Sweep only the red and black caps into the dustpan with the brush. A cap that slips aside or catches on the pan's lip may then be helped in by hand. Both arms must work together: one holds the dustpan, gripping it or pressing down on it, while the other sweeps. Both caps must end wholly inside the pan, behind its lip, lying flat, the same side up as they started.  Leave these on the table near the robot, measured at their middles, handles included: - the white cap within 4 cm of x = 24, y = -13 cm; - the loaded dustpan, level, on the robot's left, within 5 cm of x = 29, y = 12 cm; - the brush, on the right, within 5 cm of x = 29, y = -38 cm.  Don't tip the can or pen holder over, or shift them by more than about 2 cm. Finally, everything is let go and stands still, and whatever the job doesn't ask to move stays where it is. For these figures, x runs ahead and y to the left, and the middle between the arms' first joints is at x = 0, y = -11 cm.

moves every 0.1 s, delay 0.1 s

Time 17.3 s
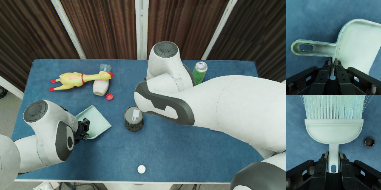C568 R512702327494600495563500422020e555570243 L436711289512599498558495581006e427556225

R524494484498482502490 L500505501
R523494484498481502490 L500503501
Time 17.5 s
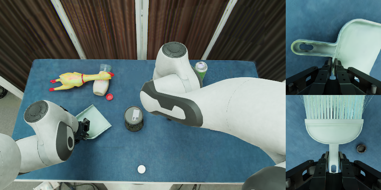C568 R516701325493599493570500429020e556569242 L436711289512599498558495581006e427557225

R522494482498481501490 L500502500
R523495482498481502490 L500502500
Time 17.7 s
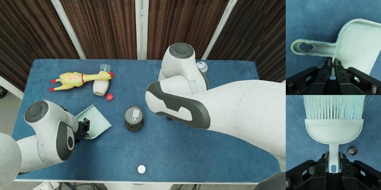C568 R521701321493599490582500442020e559567239 L436711289512599498558495581006e427557226

R523495480498482501490 L500502500
R522495480497482501490 L500502500
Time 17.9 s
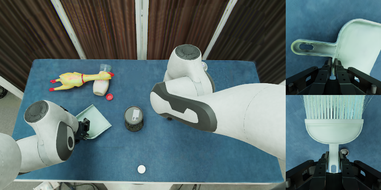C568 R525700318493599488587500451020e560566237 L436711289512599498558495581006e427557226

R521494478497481501490 L500502500
R521494478498481501490 L500502500
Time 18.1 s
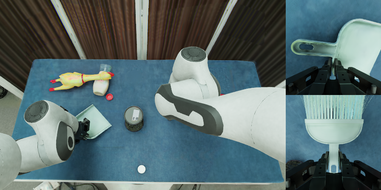C568 R529700314495599485593500463020e561564234 L436711289512599498558495581006e427557226

R522494476498481501490 L500502500
R521495475497481500490 L500502500
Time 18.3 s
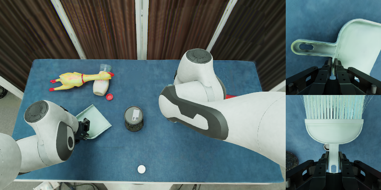C568 R535699309496598483598500481020e561562230 L436711289512599498558495581006e427557226

R520494476497482500490 L500502500
R521495476498482500490 L500502500
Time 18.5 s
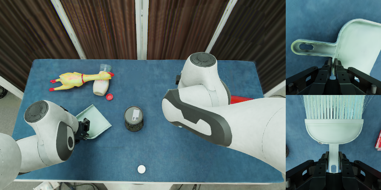C568 R538698304499598480600500494020e560560227 L436711289512599498558495581006e427557226

R521495474498481500490 L500502500
R520495473497481499490 L500502500
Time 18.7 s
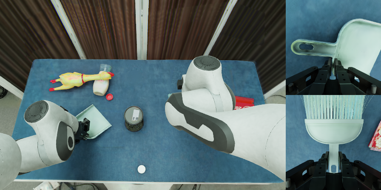C568 R542697299501598479600500508020e558559223 L436711289512599498558495581006e427557226

R520495474497482499490 L500502500
R521495475498482499490 L500502500
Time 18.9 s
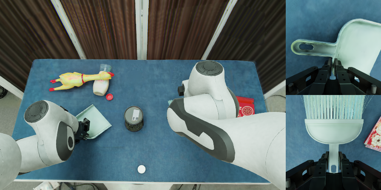C568 R546696294505597477598500522020e556557219 L436711289512599498558495581006e427557226

R521496474498481499490 L500502500
R519496475498482499490 L500502500
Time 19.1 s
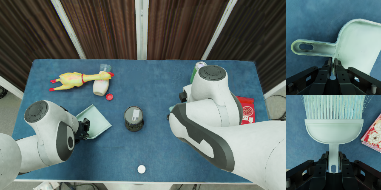C568 R550696289509597477594500535020e553555215 L436711289512599498558495581006e427557226

R511497484499490499490 L500502500
R511500488499491499490 L500502500
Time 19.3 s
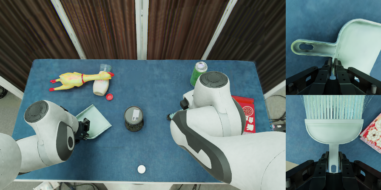C568 R552695285511597476591500542020e551555213 L436711289512599498558495581006e427557226

R512503488498488499490 L500502500
R514504485498488499490 L500502500
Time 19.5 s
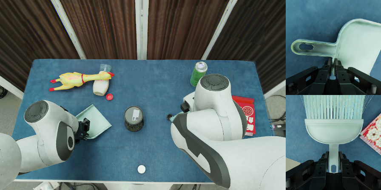C568 R554696282513596476586501551020e549554211 L436711289512599498558495581006e427557226

R509501491500493499490 L500502500
R505504496500496499490 L500502500
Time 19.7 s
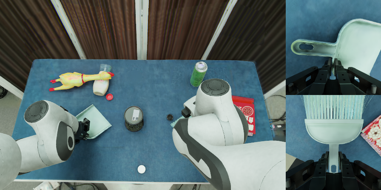C568 R556696280515596476583501556020e549554210 L436711289512599498558495581006e427557226

R503507498500496499490 L500502500
R503509497500496499490 L500502500
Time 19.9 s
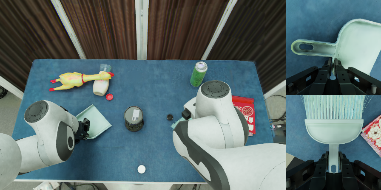C568 R556698280516596477581501558020e549554210 L436711289512599498558495581006e427557226

R504508497500497499490 L500502500
R504506497500497499490 L500502500
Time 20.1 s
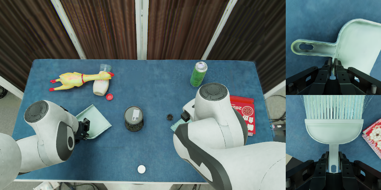C568 R557699280517596477580500560020e550554211 L436711289512599498558495581006e427557226

R503507498500496499490 L500502500
R504507498500496499490 L500502500
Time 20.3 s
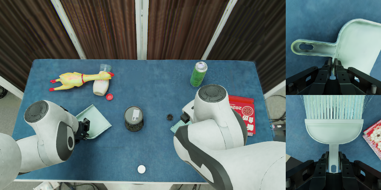C568 R557701279518596478578500562020e551554212 L436711289512599498558495581006e427557226

R503504498 L500502500
R503501499 L500502500
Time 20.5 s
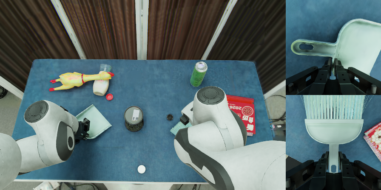C568 R557702279518596478577500563020e551555213 L436711289512599498558495581006e427557226

R502499500 L500502500
L500502500
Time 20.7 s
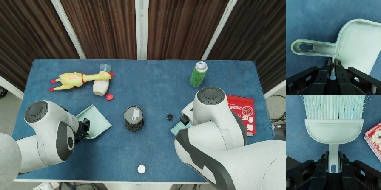C568 R557702279518596478577500564020e552555213 L436711289512599498558495581006e427557226

L500502500
L500502500
L500502500
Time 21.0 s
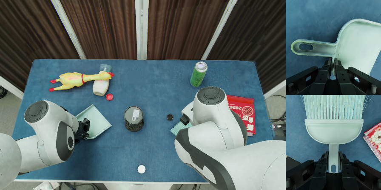C568 R558702279518596478577500564020e552555213 L436711289512599498558495581006e427557226

L500502500
L500502500
L500502500
L500502500
R498504503 L500502500
R495507506 L500502500
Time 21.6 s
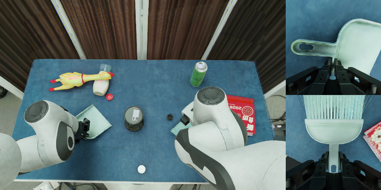C568 R558702279519596478577499564020e552555214 L436711289512599498558495581006e427557226

R489508514 L500502500
R486506519500499501490 L500502500
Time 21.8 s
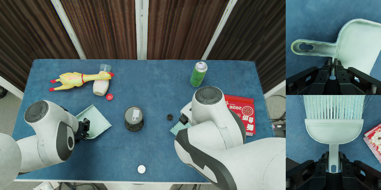C568 R556704281519596478577500564020e554556216 L436711289512599498558495581006e427557226

R487503527499494500490 L500502500
R489501531499490500490 L500502500
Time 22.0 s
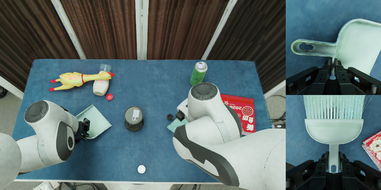C568 R553704286519596479574500567020e557557221 L436711289512599498558495581006e427557226

R489501533500489500490 L500502500
R488501531500490500490 L500502500
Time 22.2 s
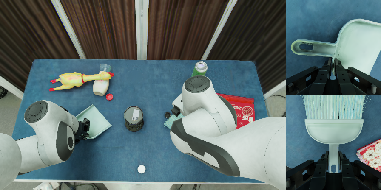C568 R551704293521596480569500573020e560559225 L436711289512599498558495581006e427557226

R485501528499490500490 L500502500
R483501529499491500490 L500502500
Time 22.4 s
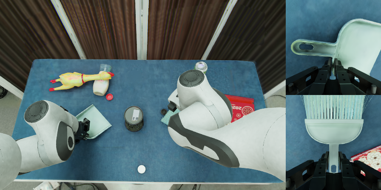C568 R549704297522596482565500576020e561561228 L436711289512599498558495581006e427557226

R483502528499491500490 L500502500
R482502527500491500490 L500502500
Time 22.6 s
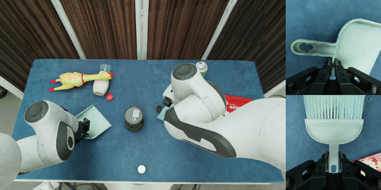C568 R546704303523596483559500580020e562563232 L436711289512599498558495581006e427557226

R481502526500491500490 L500502500
R481501527500490500490 L500502500
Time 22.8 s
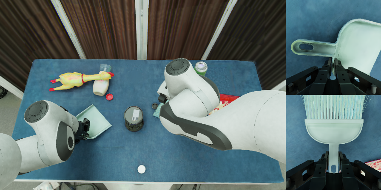C568 R542704309524596485554500584020e562566236 L436711289512599498558495581006e427557226

R480502527499489499490 L500502500
R480502527499489500490 L500502500
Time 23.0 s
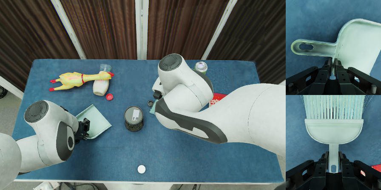C568 R538704314526596487547499588020e562568239 L436711289512599498558495581006e427557226

R479502527499488500490 L500502500
R480501528499486500490 L500502500
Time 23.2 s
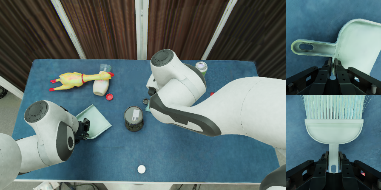C568 R533704321527596489537500593020e561572244 L436711289512599498558495581006e427557226

R480502528500484499490 L500502500
R479502529500483500490 L500502500
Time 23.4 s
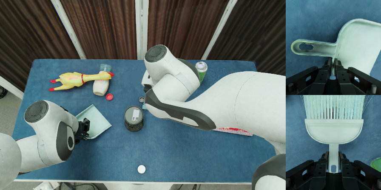C568 R528704327528596493526500597020e560575247 L436711289512599498558495581006e427557226

R480503528500482500490 L500502500
R481502528499482500490 L500502500
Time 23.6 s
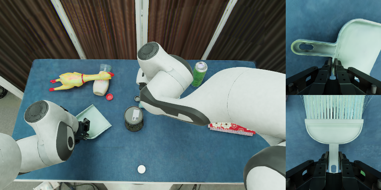C568 R524704333528596497513499599020e559578251 L436711289512599498558495581006e427557226

R481502526499481499490 L500502500
R481502524499481499490 L500502500
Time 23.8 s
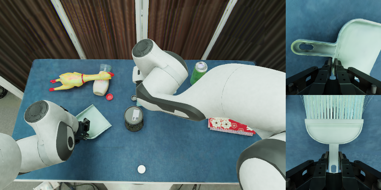C568 R520704339529596501499500600020e558581253 L436711289512599498558495581006e427557226

R481502523500481500490 L500502500
R481503522500481500490 L500502500
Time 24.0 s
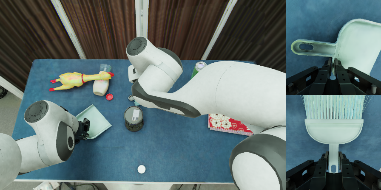C568 R517704342529596504488500599020e557582255 L436711289512599498558495581006e427557226

R480503521500481500490 L500502500
R478503520499481500490 L500502500
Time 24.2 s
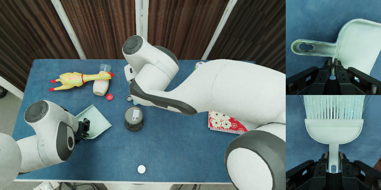C568 R514704347528596508474500597020e556585257 L436711289512599498558495581006e427557226

R477502519499481500490 L500502500
R478502518500481500490 L500502500
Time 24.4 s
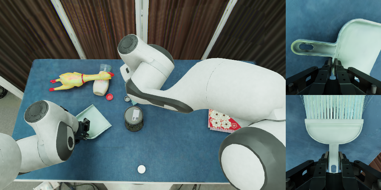C568 R508704352527596512458500591020e554588259 L436711289512599498558495581006e427557226

R477503515500481500490 L500502500
R475503513500481500490 L500502500
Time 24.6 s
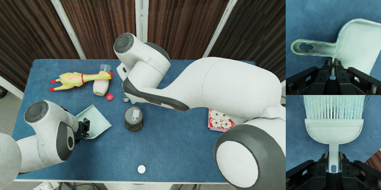C568 R504704355525596516445500584020e553590261 L436711289512599498558495581006e427557226

R485503508499489500490 L500502500
R487502506500490500490 L500502500
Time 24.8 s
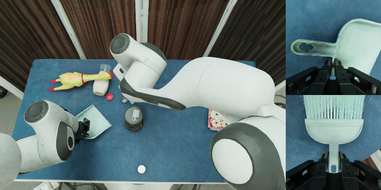C568 R500704357523596518439500579020e552591261 L436711289512599498558495581006e427557226

R487503504499488500490 L500502500
R483503505500489501490 L500502500
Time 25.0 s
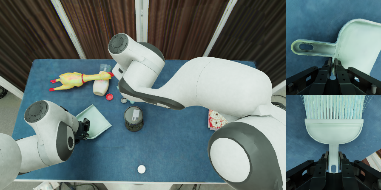C568 R497704358521596521431500572020e551592262 L436711289512599498558495581006e427557226

R489503503499493500490 L500502500
R492502503500494500490 L500502500
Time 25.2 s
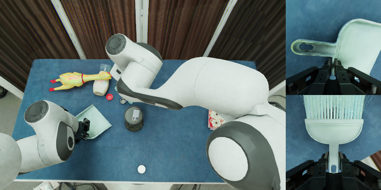C568 R495704359520596521428500569020e551593263 L436711289512599498558495581006e427557226

R492502501500494500490 L500502500
R490503501500494500490 L500502500
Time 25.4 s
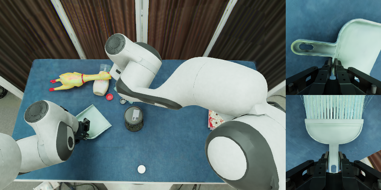C568 R494704359519596522425500566020e551594263 L436711289512599498558495581006e427557226

R491504501499495500490 L500502500
R492503502499495500490 L500502500
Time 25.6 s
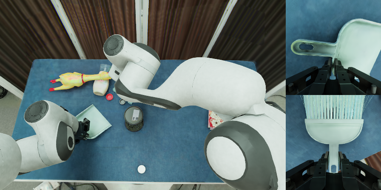C568 R492704360518596523422500563020e550594263 L436711289512599498558495581006e427557226

R492502502500495500490 L500502500
R494502501500496500490 L500502500
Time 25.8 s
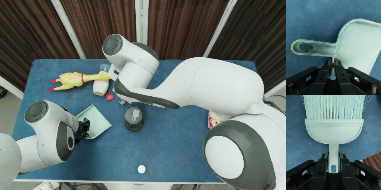C568 R491704360518596523421500561020e550595263 L436711289512599498558495581006e427557226

R496503500 L500502500
R499503500 L500502500
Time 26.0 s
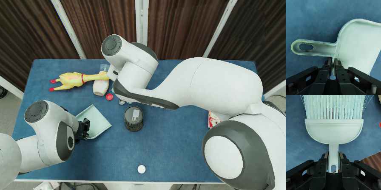C568 R490704360517596524419500559020e550595263 L436711289512599498558495581006e427557226

R499503500 L500502500
R499502500 L500502500
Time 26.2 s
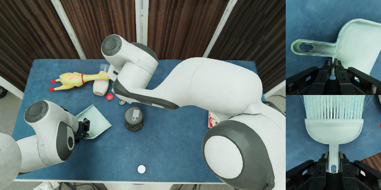C568 R490704360517596524419500559020e550595264 L436711289512599498558495581006e427557226

R499503499 L500502500
R499502500 L500502500
L500502500
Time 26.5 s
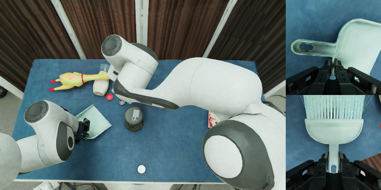C568 R489705360517596524419500559020e550595264 L436711289512599498558495581006e427557226

L500502500
L500502500
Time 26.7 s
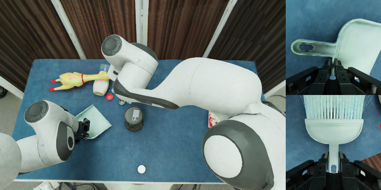C568 R489704360517596524419500559020e550595264 L436711289512599498558495581006e427557226

L500502500
L500502500
L500502500
R495500497 L500502500
R490500494500499500490 L500502500
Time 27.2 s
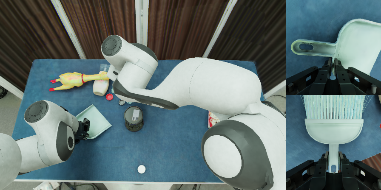C568 R489705360517596524419500559020e549595264 L436711289512599498558495581006e427557226

R485500486 L500502500
R485500480 L500502500
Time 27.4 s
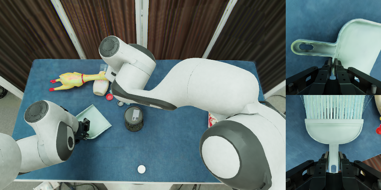C568 R486705359517596524418500558020e548595264 L436711289512599498558495581006e427557226

R487499476 L500502500
R488499477 L500502500
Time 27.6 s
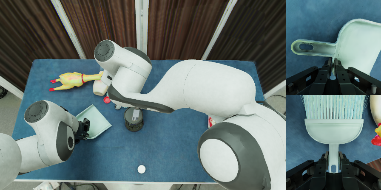C568 R482705353517596523418500558020e547593262 L436711289512599498558495581006e427557226

R494499479500507500490 L500502500
R499499479500513500490 L500502500
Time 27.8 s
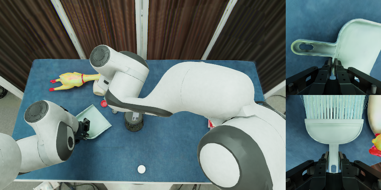C568 R480705349517596523421500561020e546591261 L436711289512599498558495581006e427557226

R500499479500513499490 L500502500
R498499480500512499490 L500502500
